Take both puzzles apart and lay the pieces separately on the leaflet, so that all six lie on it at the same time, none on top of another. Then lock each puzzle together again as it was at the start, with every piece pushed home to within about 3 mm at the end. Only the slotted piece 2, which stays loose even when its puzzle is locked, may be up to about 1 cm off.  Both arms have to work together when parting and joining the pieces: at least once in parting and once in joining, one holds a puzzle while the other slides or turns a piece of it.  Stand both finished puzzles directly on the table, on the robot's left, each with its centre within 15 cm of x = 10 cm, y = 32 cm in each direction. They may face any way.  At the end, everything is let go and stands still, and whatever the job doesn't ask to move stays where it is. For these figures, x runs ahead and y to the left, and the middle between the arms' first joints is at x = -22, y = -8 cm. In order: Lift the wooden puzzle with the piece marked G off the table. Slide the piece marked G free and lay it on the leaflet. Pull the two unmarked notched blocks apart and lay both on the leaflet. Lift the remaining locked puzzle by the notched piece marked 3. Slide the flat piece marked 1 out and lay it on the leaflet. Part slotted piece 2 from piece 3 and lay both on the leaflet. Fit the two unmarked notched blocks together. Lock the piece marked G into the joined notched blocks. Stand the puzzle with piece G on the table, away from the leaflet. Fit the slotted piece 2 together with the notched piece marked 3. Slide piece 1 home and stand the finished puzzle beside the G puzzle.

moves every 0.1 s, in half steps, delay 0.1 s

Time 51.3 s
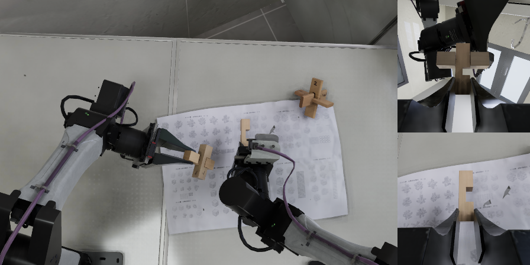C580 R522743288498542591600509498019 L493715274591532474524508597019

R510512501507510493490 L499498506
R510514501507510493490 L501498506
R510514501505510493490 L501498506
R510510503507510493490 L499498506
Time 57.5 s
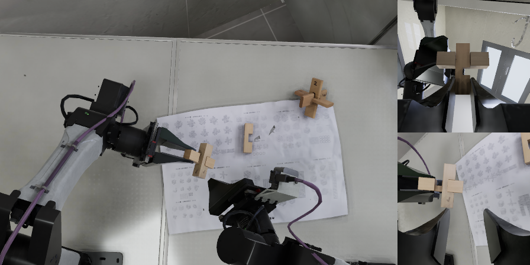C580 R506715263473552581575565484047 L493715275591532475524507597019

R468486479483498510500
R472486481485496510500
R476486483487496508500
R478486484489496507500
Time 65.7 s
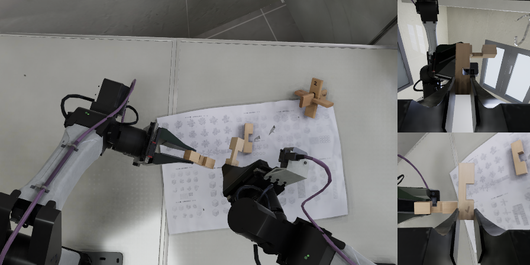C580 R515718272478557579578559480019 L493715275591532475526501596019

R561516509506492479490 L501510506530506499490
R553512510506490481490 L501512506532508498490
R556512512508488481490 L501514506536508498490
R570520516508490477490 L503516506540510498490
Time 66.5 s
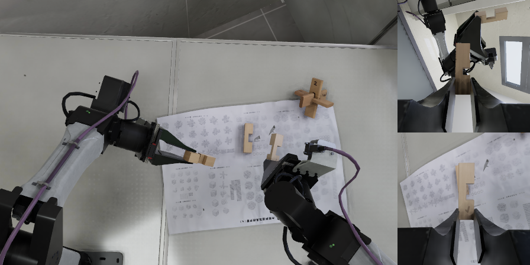C580 R538730276491560579592536483019 L493717276591534477532475592019

R549508511506490483490 L504516504534510498490
R545510509506488483490 L505516506536510498490
R547514509506486481490 L505516506540510498490
R557522510504488479490 L505518506542512497490
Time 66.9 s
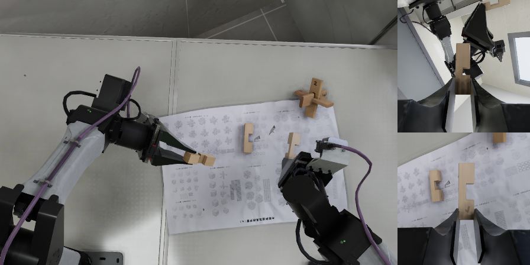C580 R548735277497561579596524484019 L493718276591535478535464586019

R551530506500488478490 L507520505550514496490
R541534506496486478490 L507522507556516498490
R522536502492488481490 L507524509562516497490
R510538499490490485490 L507526511564518495490
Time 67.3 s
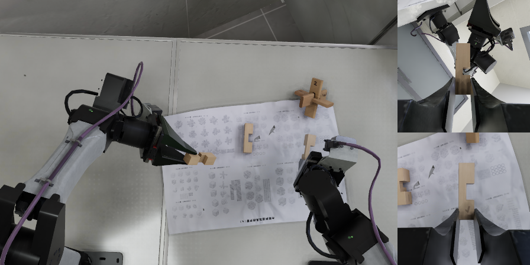C580 R558742277504565576598511485019 L493720276591537480539446575019

R500528498491492491490 L506526513566518495490
R496518498495494494490 L506526513566518495490
R494504501 L508526515566518497490
R494498503 L508526515566518497490
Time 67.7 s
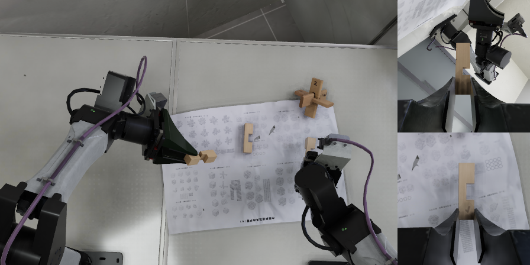C580 R558747277507569572599504487019 L494723277590539483542428555019

R494494505 L508526515568518496490
R496494502 L506528517568518496490
R496494502 L506528517568518496490
R496494502 L506528517566518497490
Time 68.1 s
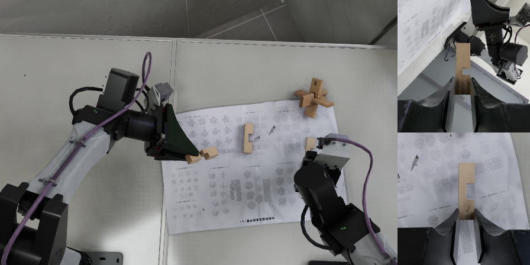C580 R558747277506569572599505487019 L494725278590541487543415530019

R496494502 L506528517566518497490
R496494502 L504530518566518499490
R496494502 L504530518566518499490
R494494503 L504530518566518499490
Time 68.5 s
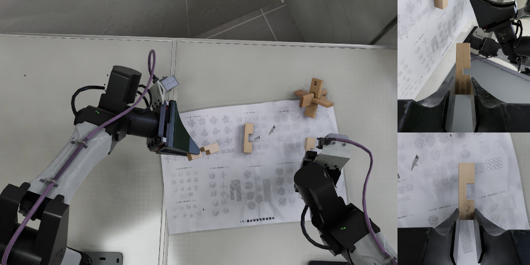C580 R558747277506569572599504487019 L495727280590542490542409502019

R496494502 L504530518566518499490
R496496502 L504532518566516499490
R498496500 L504532518566516501490
R496496500 L504528518568516500490
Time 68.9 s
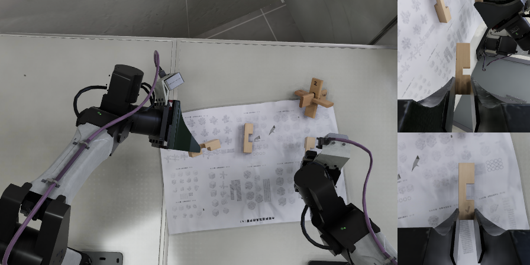C580 R558747277506569573599504487019 L495731282590542494540412475019

R498496500 L504522522570516500490
R498496500 L505520524570516498490
R498496500 L505514526572516498490
R496496500 L505510528572516498490
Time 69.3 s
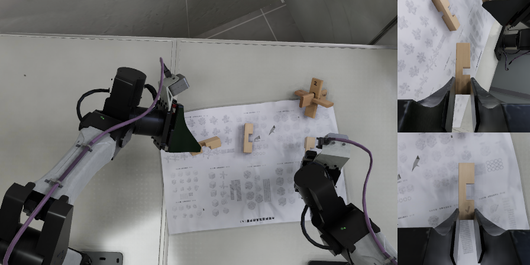C580 R558747277506569573599504488019 L496734284590543497536421450019

R496496500 L505508528572516500490
R498496500 L507506529574516500490
R498496500 L507504529574514500490
R498496500 L506500532574514500490
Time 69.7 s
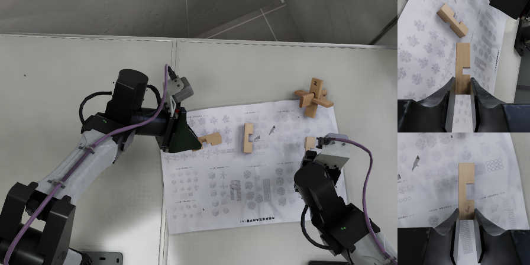C580 R558747277506569573599504488019 L497737287590543501531437429019

R498496500 L506496534576514500490
R498496500 L506490536578514499490
R498496500 L508488535578514499490
R496496500 L508486535578512499490
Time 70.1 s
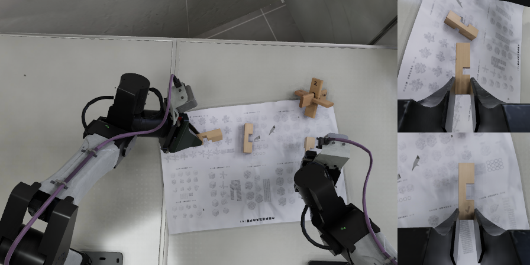C580 R558747277506569572599504488019 L497740289591542505524458412019

R496496500 L508482537578512499490
R498496500 L506480538578512499490
R498496500 L506484538572510500490
R498496500 L506488534564508501490
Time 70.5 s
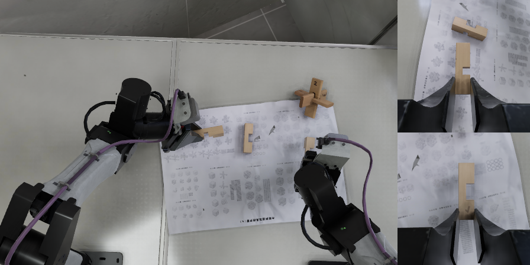C580 R558747277506569572599504488019 L498741292591541509517483403019

R498496502 L505498526550506500490
R498496502 L502506520536502502490
R498496502 L502514516527500503490
R498496500 L502516514519500504490
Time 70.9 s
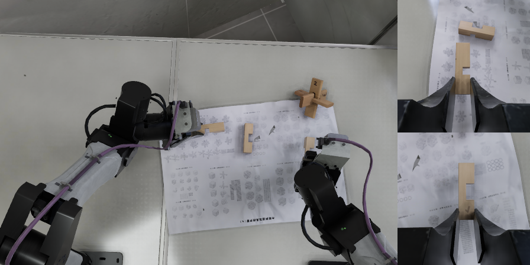C580 R558747277506568573599505488019 L498741294591539512514498401019

R498496500 L499522510515498504490
L499522508510498503490
L499522508508498503490
L499524506508498503490
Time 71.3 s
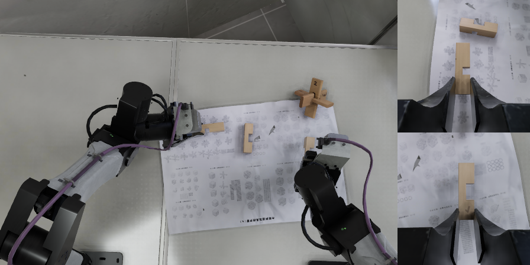C580 R558747277506568573599505488019 L498744294591540511513498401019

L499518506508498503490
L499514506510498503490
L499508506510498503490
L499508508510498503490
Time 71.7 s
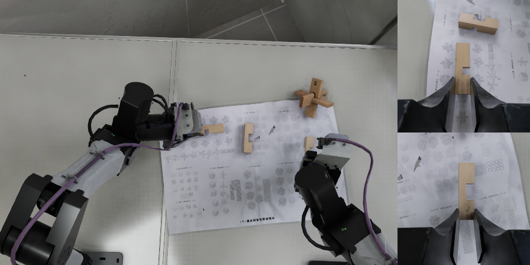C580 R558747277505568573599505488019 L498746294591541511513497401019

L499508508510498501490
L499508506510498501490
L499508506510498501490
L499506508510498501490
L499506508510498501490
L499506506510498501490
L499506508510498501490
L499506506510498501490
L501504508510498501490
L501504508510498501490
L499504508510498501490
L499504508510498501490
R502508498496500498490 L499512506508498503490
R504516496494500497490 L498520504506498503490
R505524493491500495490 L498526502504498504490
R507530491487500491490 L498530502504498504490
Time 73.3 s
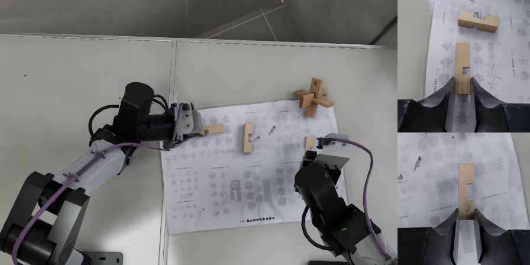C580 R558747277506568573599505488019 L498748294590542510513496401019

R507532489487500491490 L498526502504498504490
R507528491489500493490 L498522504506498503490
R505522493491500495490 L498516504506498503490
R505520493491500495490 L498514504508498503490
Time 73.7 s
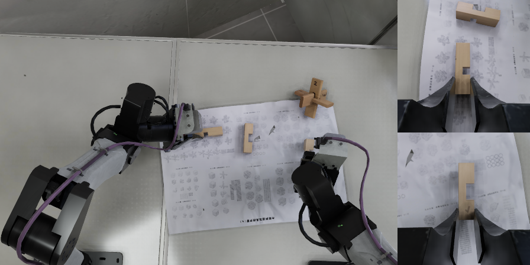C580 R559750276507571570599502488019 L498751293590543509513493401019

R503516494494500497490 L499510506508498503490
R504514496494500497490 L499510506508498503490
R504512496496500496514 L499510506508498503514
R504512496496500496513 L499508506510498503514
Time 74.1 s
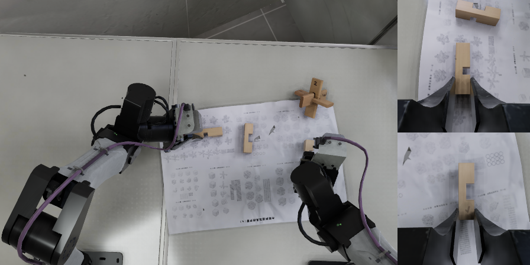C580 R559751276508572569599501488019 L498751293590543509513493401020

R504512496496500496512 L499508506510498503513
R504512496 L499508506510498503500
R504512496 L499508506510498503500
R504510498 L499508506508498503500
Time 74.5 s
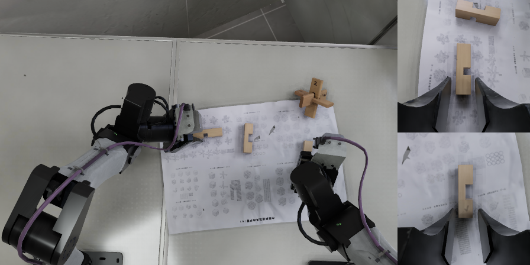C580 R559751276508572569599500488031 L498751293590544509513494401033

R502506498 L498508504508498501500
R500494502502500502500 L500498504508498499500
R496486504504500504500 L500490504508498499500
R493464511513500511500 L503468508514498496500
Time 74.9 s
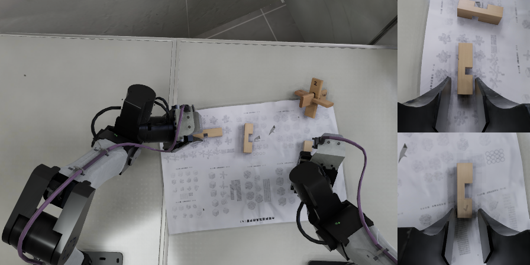C580 R559752275509573568599499488031 L497751293589544511514496401033

R490440515522500516500 L505446511519498494500
R495416525526500519500 L516422520526498495500
R503406530526500517500 L527400529532498496500
R520412534517500510500 L546406537531496505522
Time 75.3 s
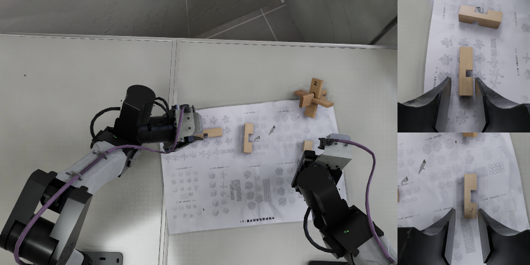C580 R557742278502564577599510489031 L499746294590542513514502401033

R533412543510498503500 L557418544528494513522
R535416544506498499500 L553434542522492518513
R541424544504494496500 L550452537517490524500
R547432543499492494500 L548468535515488530500
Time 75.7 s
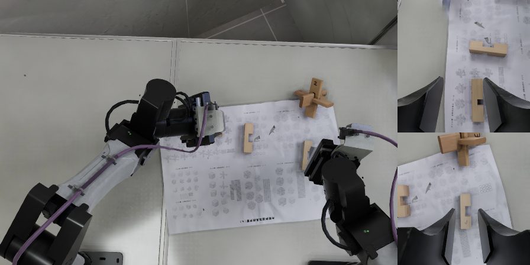C580 R563731285504561579598512486031 L510736299588544518513516402054

R553434544499492492500 L552476534514488535500
R536448534499490492500 L533494527508490531500
R538458532497488492500 L527510521506488534500
R548462535497490492500 L526512519508488535500
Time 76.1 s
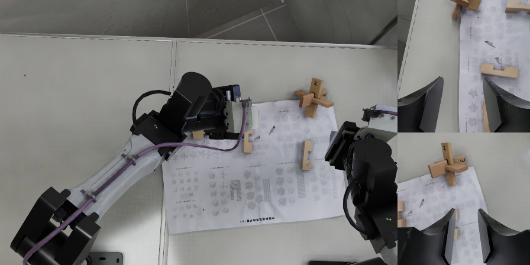C580 R571724291505561579599509487031 L520731303582553523512524404054

R563454545499492490500 L541504522512490537500
R546456537501492492500 L532498517511492529500
R544458537503488492500 L530498517515492530500
R553462538503488492500 L532504517516490534500
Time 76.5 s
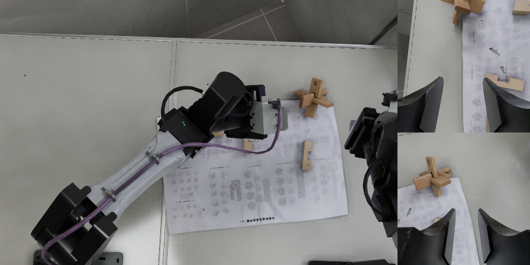C580 R581720296508562578599504486031 L528731304574562527509531405054

R559464542503490492500 L540502518518492534500
R555464540505492491500 L551502510523494540500
R540466534507490493500 L547504509525494544500
R527470525508490495500 L529504511522494536500
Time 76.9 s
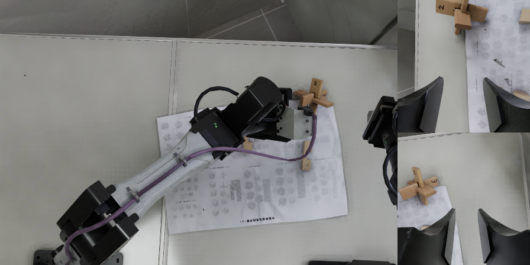C580 R590718301510563577599501487031 L540731305564569534503542409054

R516470520508492497500 L517510508520494536500
R506470519508492499500 L509512511520492534500
R504470518508494499500 L516508514522492532500
R506472515508496499500 L509506511517494526500
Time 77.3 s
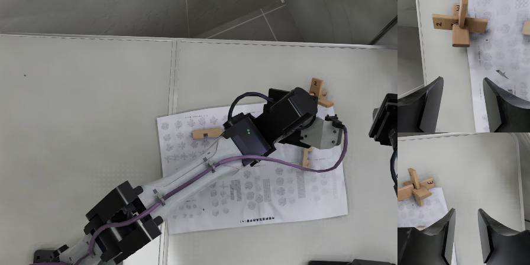C580 R591717302508563577599500489031 L546732305555573540497550413054

R508474513508498499500 L505506508515494523500
R508474513508498499500 L501504512512494519500
R508474513508498499500 L500504514512494517500
R508474513508498499500 L501504512510496515500
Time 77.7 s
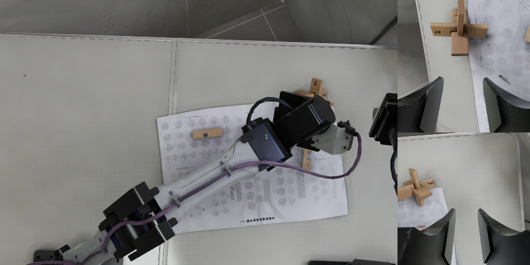C580 R591717302508563577599500490031 L549733305550575544493554416054

R508474513508498499500 L501504510509496513500
R508474513508500499500 L503506510507496511500
R506476513508500499500 L501506512507496509500
R503484510 L497504512507496507500
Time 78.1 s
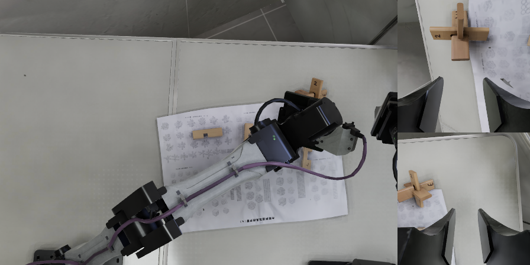C580 R592716302508562578599499490031 L551735305547576545491555417054

R501490508 L493502511505496508500
R501488508 L493498509505496506500
R501488508 L495496509505496506500
R503488508 L495498507505496506500
R501490508 L493498507505496506500
R501490508 L495498507505496506500
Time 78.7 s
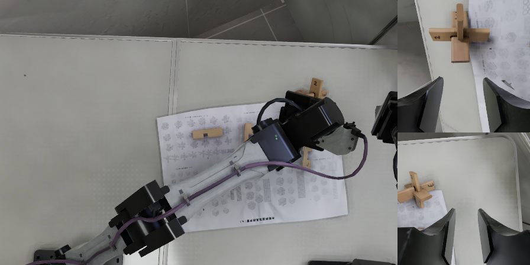C580 R592716302508562578599499490031 L551735306546576546490556418054

R503490508 L495498507505496506500
R501488508 L495498507505496506500
R501488508 L495498507505496506500
R501488508 L495498507503496506500
R501488508 L494498505
R501490508 L494498503
R501490508 L494500503
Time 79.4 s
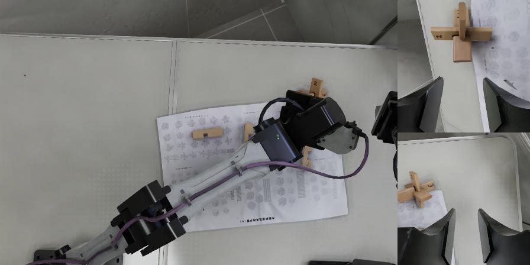C580 R592715302508562578599499490031 L551735306545576547490557418054

R501490506 L496498502
R501490506
R501490506 L498498502
R503490506
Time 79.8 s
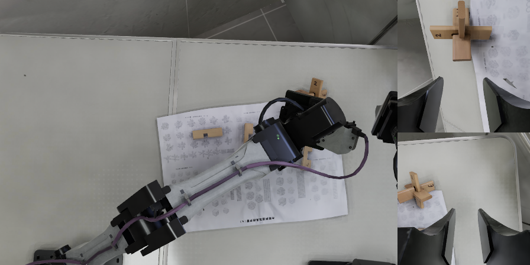C580 R592715303508561579599499490031 L551735306544576547490556418054

R501490506
R501492506
R501492506
R503492506
R503494506
R501494506
R501494506
